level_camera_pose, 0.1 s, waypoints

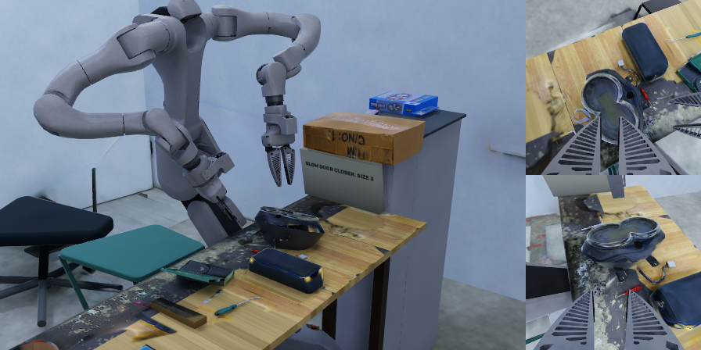R -80 743 1654, 49 83 26, 54 -6 -84, 56. L 67 655 1741, 12 96 -24, -89 0 -45, 28. Camera 849, 0 34 94, 100 0 0
R480686664549583526554494416056 L517664685512596476411500455028

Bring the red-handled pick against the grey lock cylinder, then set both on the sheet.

R480688664550583525553493416057 L516664681512596474410500457027
